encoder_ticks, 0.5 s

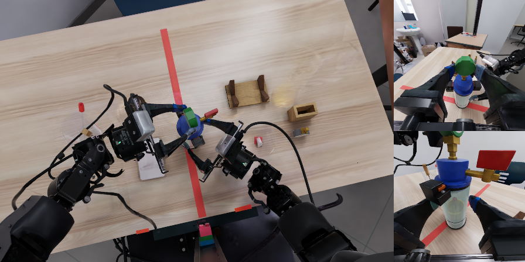R joints 3 8 -19 44 -13 21 48, 293 -10 92, 73 69 -5, 69 -73 0, 60. L joints -38 -37 73 66 -27 -38 -40, 298 -3 200, 19 -98 -6, -98 -19 -1, 42. Camera 148 15 779, 21 -5 -98, -21 -98 1
2085,2137,1835,2550,1896,2282,2592,60,1615,1627,2878,2796,1743,1619,1598,42

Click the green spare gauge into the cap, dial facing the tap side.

2085,2137,1835,2550,1895,2283,2592,20,1623,1648,2892,2752,1769,1631,1589,0
